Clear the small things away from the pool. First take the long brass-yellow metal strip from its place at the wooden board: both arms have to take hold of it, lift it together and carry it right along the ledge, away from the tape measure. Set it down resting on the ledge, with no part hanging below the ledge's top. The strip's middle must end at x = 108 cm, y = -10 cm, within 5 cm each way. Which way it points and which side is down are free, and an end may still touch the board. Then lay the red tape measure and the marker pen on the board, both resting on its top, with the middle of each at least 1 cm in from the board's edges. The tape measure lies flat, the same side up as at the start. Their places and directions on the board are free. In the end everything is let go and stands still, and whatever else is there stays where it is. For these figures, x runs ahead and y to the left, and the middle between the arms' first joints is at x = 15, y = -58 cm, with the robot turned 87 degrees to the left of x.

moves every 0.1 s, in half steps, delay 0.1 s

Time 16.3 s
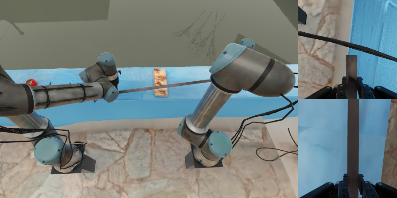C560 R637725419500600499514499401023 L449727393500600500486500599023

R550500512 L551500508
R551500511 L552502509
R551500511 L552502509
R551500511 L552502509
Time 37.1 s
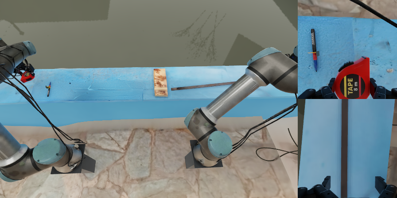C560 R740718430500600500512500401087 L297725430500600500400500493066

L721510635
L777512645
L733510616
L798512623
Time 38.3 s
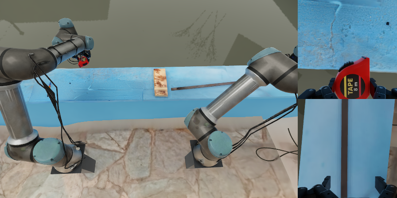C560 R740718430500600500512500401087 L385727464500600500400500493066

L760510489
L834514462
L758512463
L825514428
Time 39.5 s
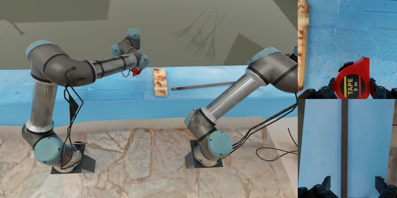C560 R740718430500600500512500401087 L484730443501600500400501493066

L720512342
L676512370
L670512363
L644510375
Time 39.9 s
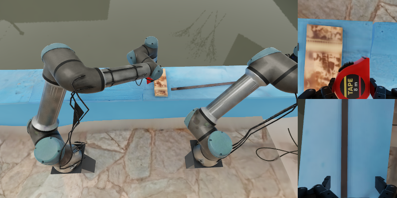C560 R740718430500600500512500401087 L511731424501600500400501493066

L613508397
L579508425
L548506454
L525506476
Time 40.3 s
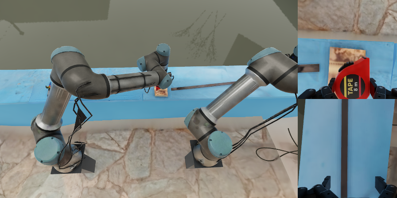C560 R740718430500600500512500401087 L523731414501600500400501493066

L512504489
L505504494
L503504497
L501504498
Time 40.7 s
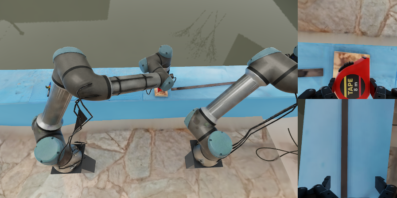C560 R740718430500600500512500401087 L526732411501600500400501493066

hold
hold
hold
hold
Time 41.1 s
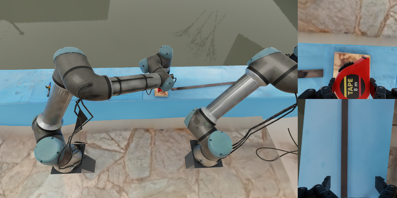C560 R740718430500600500512500401087 L526732411500600500400500493066

L499512502
L499522502
L499534502
L497540500
L497536500
L497530500
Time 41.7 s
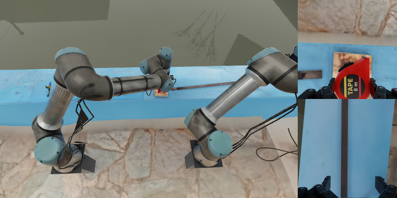C560 R740718430500600500512500401087 L526735411500600500400500493066

L499520502
L499512502
L499506502500500500521
L499504502500500500521
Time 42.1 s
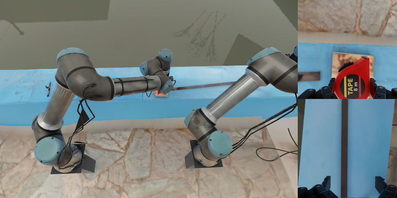C560 R740718430500600500512500401087 L526738411500600500400500493066

L497502500500500500521
L497500500500500500521
L497488500500500500519
L498476499
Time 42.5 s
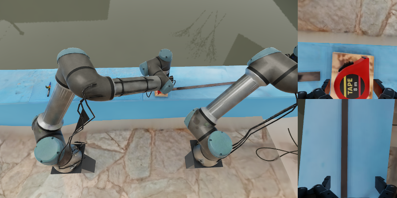C560 R740718430500600500512500401087 L526739411500600500400500493086

L500446500
L500416500
L467394499
L431380495
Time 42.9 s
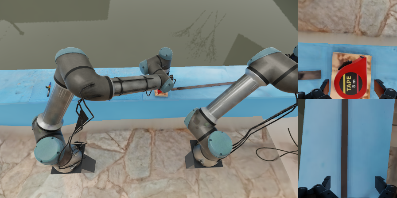C560 R740718430500600500512500401087 L525733411500600500400500493087

L434404495
L445432494
L467460496
L484478497
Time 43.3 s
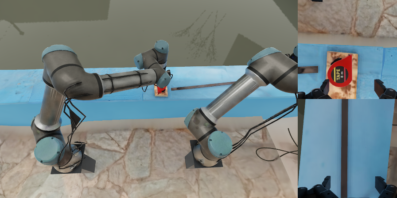C560 R740718430500600500512500401087 L518722411500600500400500493087

L493488499
hold
L504504501
L507506501
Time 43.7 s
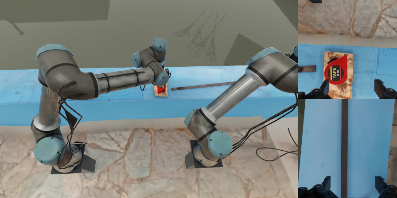C560 R740718430500600500512500401087 L516720411500600500400500493087

L507508501
L507508501
L506508499
L504506498
hold
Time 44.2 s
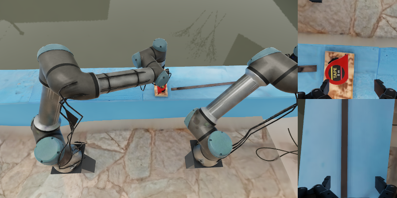C560 R740718430500600500512500401087 L517721411500600500400500493087

hold
hold
L487498510
L454502537
L399506575
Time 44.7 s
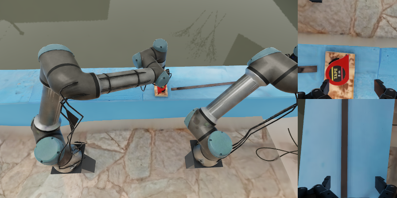C560 R740718430500600500512500401087 L517721411500600500400500493087

L331512620500498500500
L258516656
L292512630
L237516641500496500500
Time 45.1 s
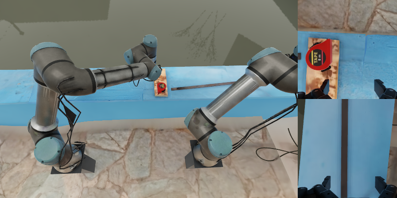C560 R740718430500600500512500401087 L500723423500600500400500493087

L298512601
L230516612
L288512582
L210518588500496500500
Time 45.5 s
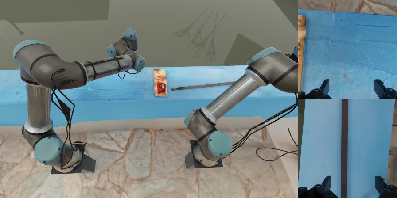C560 R740718430500600500512500401087 L472725438500600500400500491087

L270512562
L192518560
L257514541
L182520528
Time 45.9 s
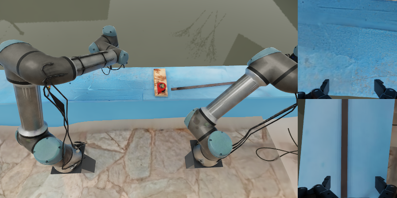C560 R740718430500600500512500401087 L437728448500600499400500490087

L251514516
L183520496503496500500
L256514488
L195518462
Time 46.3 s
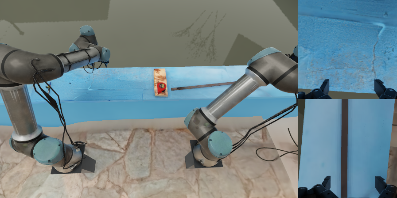C560 R740718430500600500512500401087 L408730450500600500401500490087

L266514463
L215518434
L283512443
L244516414500496500500
